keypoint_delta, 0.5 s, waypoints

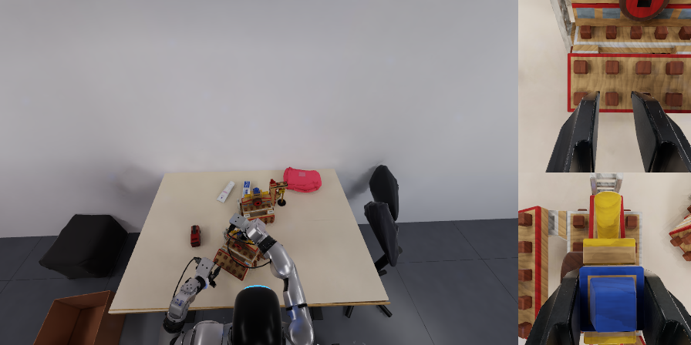R -75 837 427, -45 86 25, 49 1 87, 31. L -169 881 314, 43 50 75, 87 0 -50, 23. Camera 1004, 0 72 70, 100 -1 0

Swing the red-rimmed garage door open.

R501501500517500529487500474 L496506494504504494496504499
